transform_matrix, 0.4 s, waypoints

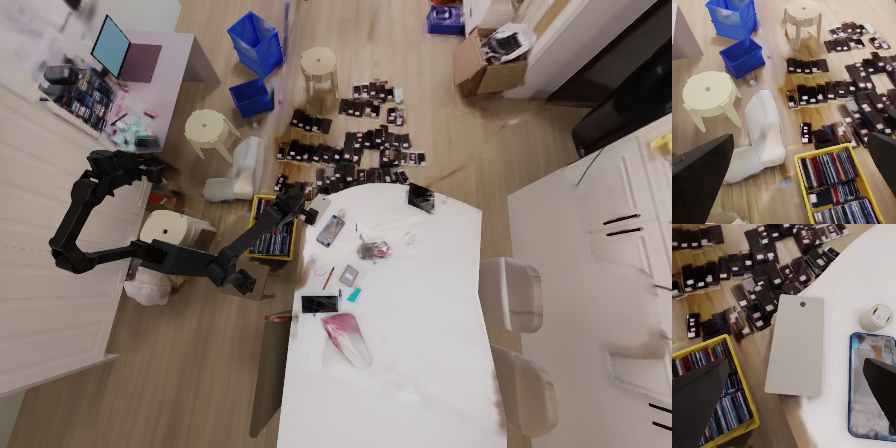R 390 -392 175, 53 -14 -83, -19 -98 4, 86. L 355 220 281, 76 -1 -65, -2 -100 0, 86. Camera 110 -617 1182, 24 6 -97, 28 -96 1
right matrix: 0.825 -0.191 0.532 0.390 -0.136 -0.980 -0.142 -0.392 0.548 0.045 -0.835 0.175; gripper: 0.086
left matrix: 0.654 -0.016 0.756 0.355 -0.007 -1.000 -0.015 0.220 0.756 0.004 -0.654 0.281; gripper: 0.086

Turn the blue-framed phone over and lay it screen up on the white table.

right matrix: 0.879 -0.312 0.360 0.348 -0.290 -0.950 -0.116 -0.522 0.378 -0.003 -0.926 0.060
left matrix: 0.655 -0.015 0.756 0.355 -0.007 -1.000 -0.014 0.221 0.756 0.004 -0.655 0.280
